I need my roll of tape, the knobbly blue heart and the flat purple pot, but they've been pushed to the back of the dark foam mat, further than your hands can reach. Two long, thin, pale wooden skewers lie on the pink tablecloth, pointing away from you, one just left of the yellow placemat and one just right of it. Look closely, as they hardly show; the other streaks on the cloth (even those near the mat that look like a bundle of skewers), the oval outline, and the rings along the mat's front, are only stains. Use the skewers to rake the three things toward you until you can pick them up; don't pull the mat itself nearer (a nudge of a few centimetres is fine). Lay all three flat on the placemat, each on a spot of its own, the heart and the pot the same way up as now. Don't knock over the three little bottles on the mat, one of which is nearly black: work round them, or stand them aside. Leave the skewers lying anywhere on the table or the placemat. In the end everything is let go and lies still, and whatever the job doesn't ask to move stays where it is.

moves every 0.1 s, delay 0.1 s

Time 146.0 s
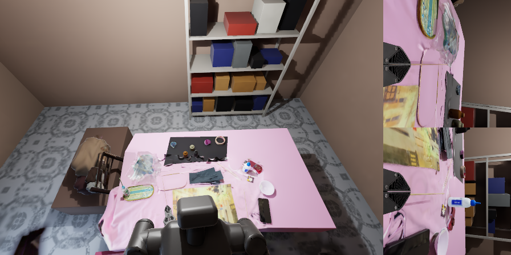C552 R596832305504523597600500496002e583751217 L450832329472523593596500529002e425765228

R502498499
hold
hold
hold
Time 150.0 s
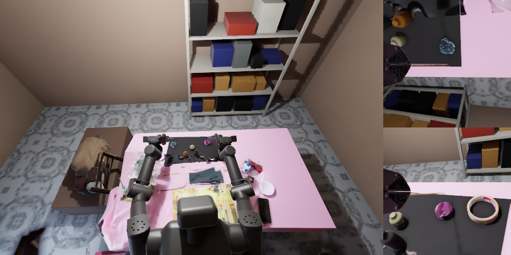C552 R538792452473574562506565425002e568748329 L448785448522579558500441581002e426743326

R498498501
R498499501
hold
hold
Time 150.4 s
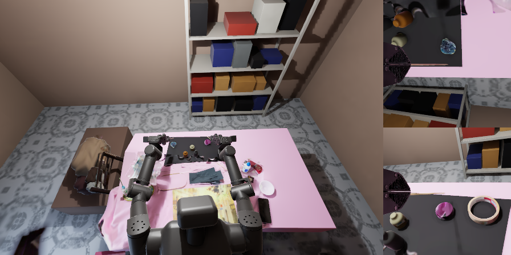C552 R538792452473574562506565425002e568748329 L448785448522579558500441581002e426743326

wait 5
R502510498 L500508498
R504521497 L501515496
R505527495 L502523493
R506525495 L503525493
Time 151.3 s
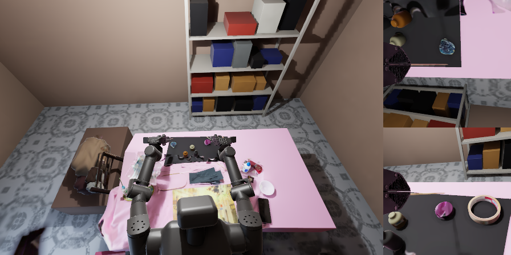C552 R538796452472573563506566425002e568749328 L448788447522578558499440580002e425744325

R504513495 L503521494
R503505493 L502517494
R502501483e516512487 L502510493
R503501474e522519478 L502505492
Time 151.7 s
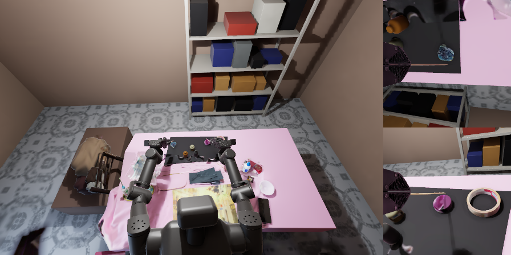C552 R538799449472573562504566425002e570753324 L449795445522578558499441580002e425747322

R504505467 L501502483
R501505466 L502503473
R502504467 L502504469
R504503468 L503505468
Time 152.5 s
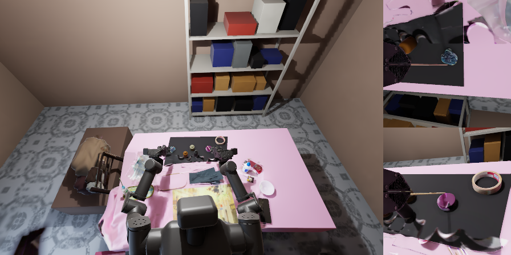C552 R538800429472573562506566425002e579763309 L450795426523578558500441580002e418758307

R503501500e507497501 L500502492
R503500500 L500502496
L500502498
L499502499
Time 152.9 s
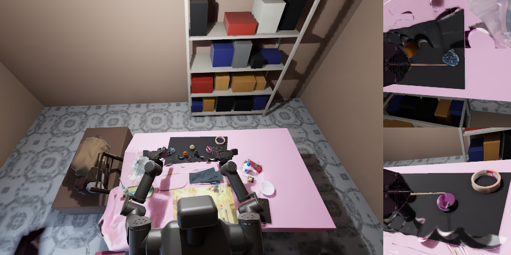C552 R538801429473574562506566425002e580763309 L450795424522578558500441580002e417759305

L499502499
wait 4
R501500502 L500501503
R502500504 L499501506
R506500505 L495500508
R510500504 L492500508
R514500503 L489500505
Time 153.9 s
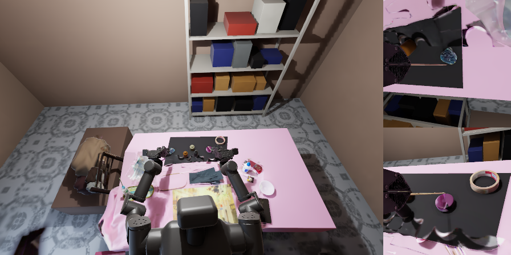C552 R540801430473574562506565425002e581763310 L448795426522578558500441580002e417759306

R514500502 L486500503
R508500499 L490500500
R503501497 L495500498
R497501484 L501500486
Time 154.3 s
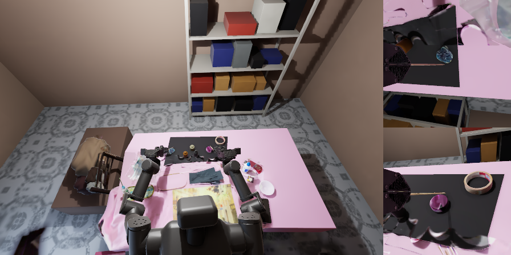C552 R544800430473574562506566425002e583762308 L445795427522578558500441580002e415758306

R496500473 L503501474
R494502467 L505501468
R495503466 L505501467
R495503466 L505501468
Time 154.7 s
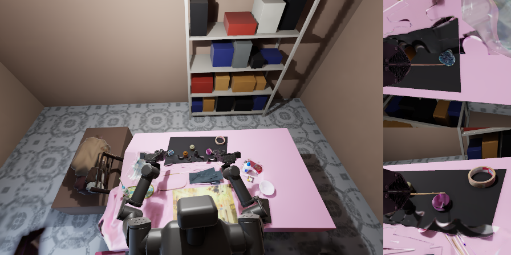C552 R542800421473573562506566425002e585766301 L446795417522578558500441581002e413761299

R495503466 L504501468
R496503475 L504501476e499508479
R498502483 L503501484e500506486
R500501492 L502501493
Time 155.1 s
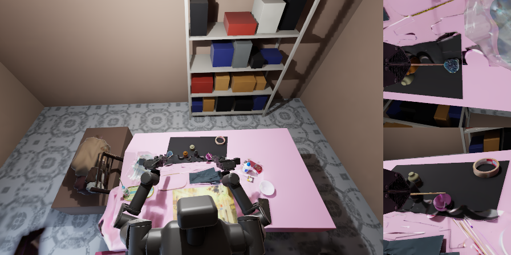C552 R539800410472573562506566425002e586769293 L446795407522579558500441580002e410764290

R500501497 L502501497
hold
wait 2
R500495506 L500489500
R499490512 L501478500
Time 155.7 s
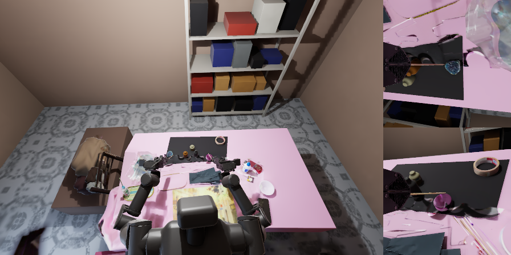C552 R540800408473574562506565424002e587769293 L447795405522579557500441581002e410764290

R502473515 L491478512
R503461514499501501500 L480482525
R517464532498502500500 L471490532
R529474550497503500500 L471492533
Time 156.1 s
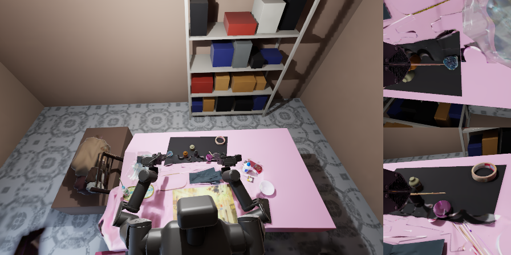C552 R541792413473575560505563423002e586766300 L443790410523579557500442581002e409762293

R540482559495505500500 L479502524
R540483560495505500500 L488510515
R538491554497503499500 L497516506
R535498548 L500515502
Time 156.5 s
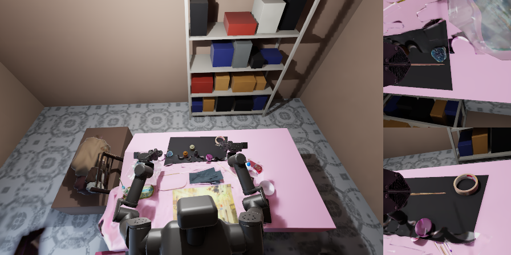C552 R556786434476579556501558418002e586755317 L435793418522579558499441581002e408759298

R528505534 L504508498
R522505525 L505504494
R511502513 L508501485
R504499505 L510501477
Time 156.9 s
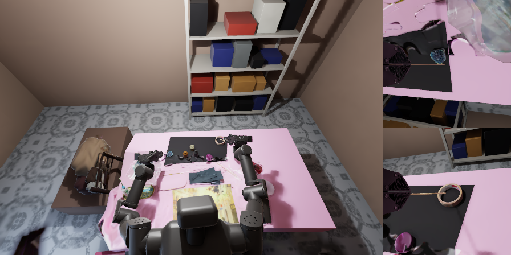C552 R568789447477580555501557418002e585745326 L436795416522578558499441580002e408760295

R499498501 L511501473
R499499501 L511501472
L508501479
L506501486
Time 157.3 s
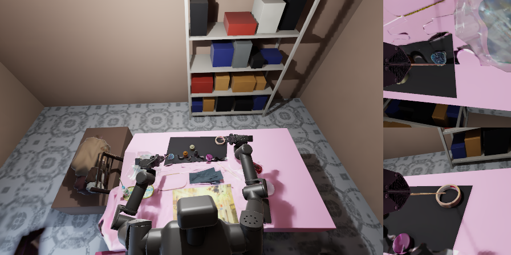C552 R567788447477580555501557418002e585744327 L440795407522578558499441580002e407763289

L503501493
L501501497
hold
hold
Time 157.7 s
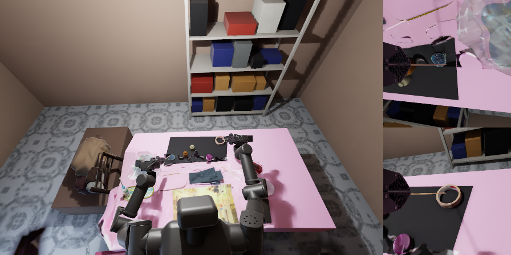C552 R567788447477580556501557418002e585744327 L440795405522578558500441580002e407763287

R500511501 L500496506
R500522502 L501491511
R501524490 L501475507501500501499
R501520479 L503460501503502502499
R504512466 L505474478509508511499
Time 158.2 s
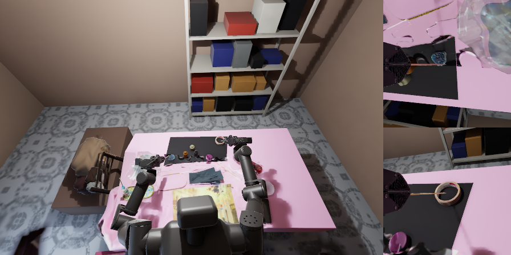C552 R567795444476579556501558419002e587747323 L441788405522579557501441581002e405762285

R506506458 L505497456514513519499
R505503456 L512522437513516523499
R505504455e512525461 L512526434513516523499
R505504455e510522460 L513528433513517523499
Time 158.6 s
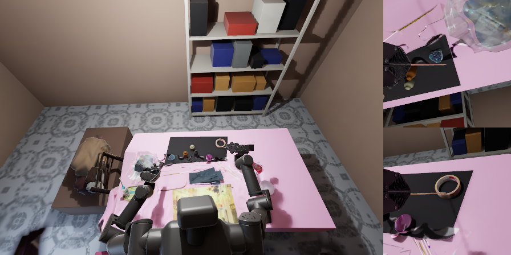C552 R568796430477580556501558418002e592756311 L441788390512570570530430565002e397759270

R505503455 L513530433512517524499
R504503455 L512536435511516527499
R506503455 L511541437511515528499
R505503455 L511549443510513529499e515498459
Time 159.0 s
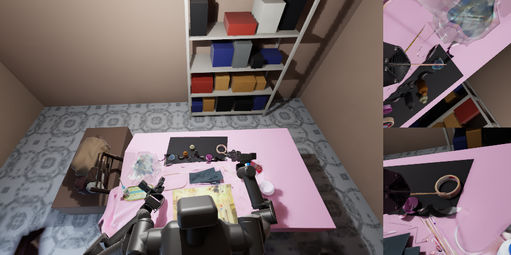C552 R568796411476579556501558419002e596763294 L444799364504553585572440534002e391750246

R505503455 L508554449509512530499e526510463
R505503461 L506557455510510530499
R505503467 L503558460510509531499
R504502481 L504554466509507527499
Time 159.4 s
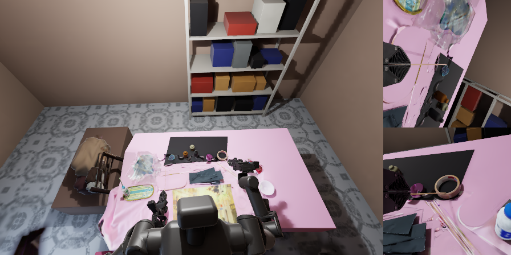C552 R569796398476579556501558419002e599765282 L445817348498539592594470515002e399752234

R502502492e509495494 L503547473508506523499
R501501498e510494500 L502537486507504515499
R501500499 L500532495506502509499
L501525501506501505499
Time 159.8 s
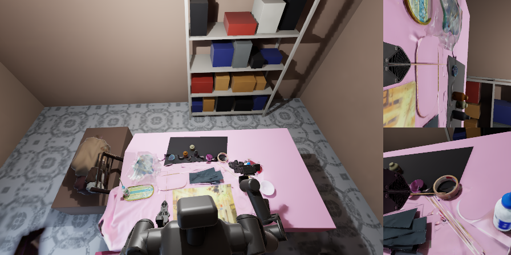C552 R570796394477580556501557418002e602764278 L446835338496525597600497505002e413762232

L501524502505500504499
L501513503503500502520
L501504504501500500520
Re507495501 L502498504501500500517
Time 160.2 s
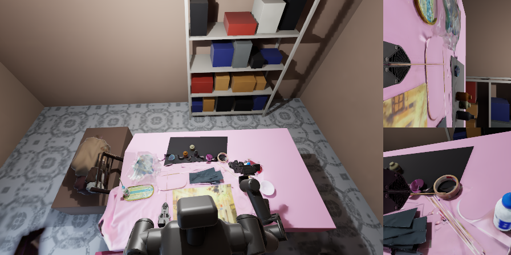C552 R570796394477580556501557418002e602764278 L446842337495521598600500505010e420767235

Re506495501 L501498503500500500507
L501498503
L501499503
hold
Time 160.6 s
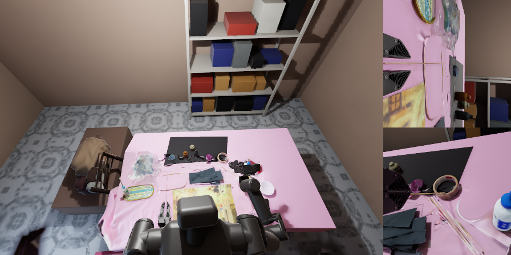C552 R570796394477580556501558418002e604763279 L446841338495521598600500505021e420767235

hold
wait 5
R500495506 L500484503
R500489511 L500467505
R503476504503498497500 L499469526496502500508
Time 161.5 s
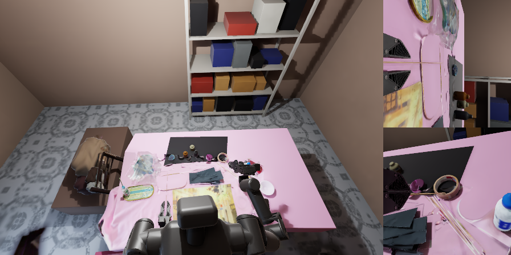C552 R570796395477580555501557418002e604762279 L446837339495521598600500505021e418766235

R505467494505495495500 L500481546492504500508
R513487473512487486500 L499485565492506500515
R520511457518480479500e537470430 L499489572491506501511
R524532441517478476500e533461416 L498491574491506501517e493510539
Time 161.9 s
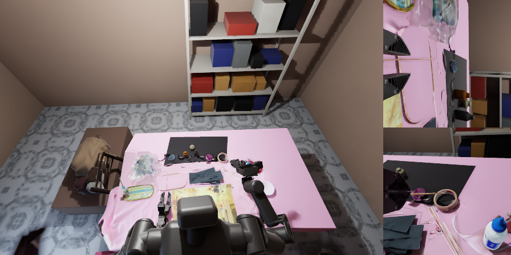C552 R572787391479574564520567429002e610757272 L447833357500534594600501499033e408763241

R525534439517478475500 L499490575492506501512e500512544
R525538442516479474500 L496492574491504501517
R524541446515481473500 L497491576491505501512
R522545455515484472500 L497491577491505501517
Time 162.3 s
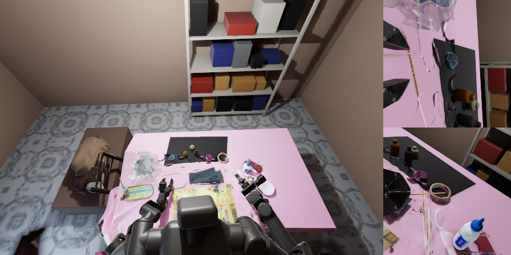C552 R581799369483559579569564467002e615743241 L448833389509551586599501489053e408766263

R520550461515486471500 L496492576491505501512
R518555470515489470500e470515472 L498492575491505501517
R516558475515491470500e462530481 L497493574490504501512
R513554482516492473500 L498493560492503501512
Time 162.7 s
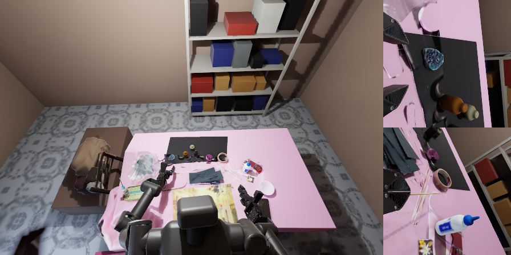C552 R588815358491546588594534492002e608743229 L448832413514562577598500482069e412766287

R511551485515493475500 L497492547495502501507
R508544491511496483500 L498498523497501501500
R504538495507499491500 L498499508
R502529500506500495500 L499502500
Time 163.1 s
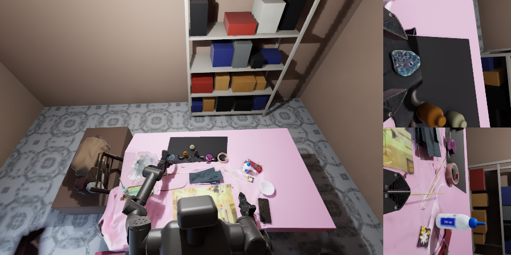C552 R592834353495531595600503505002e593757231 L449830429515567573598500480078e419761305

R500527500506500497500 L499503498
R500516502503500499521 L500502499
R500507502500501500521
R501500502500501500517
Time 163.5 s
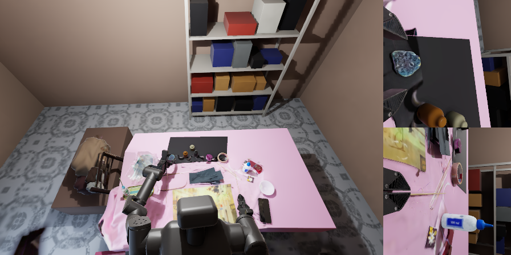C552 R592841352495526596600500505010e587764237 L448830428515567573598500480078e419760305

R501500501501500500507
hold
hold
hold
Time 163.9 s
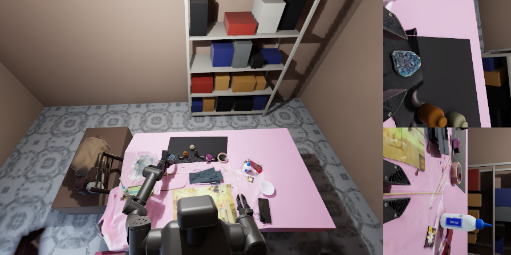C552 R592841353495526596600500505022e588764237 L448830428515567573598500480078e420760306

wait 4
R500485502 L501511507497500500500
R499470504 L502522514494500501500
R488469519496500500507 L503521518495500501500
R475478532492500499507 L502516519
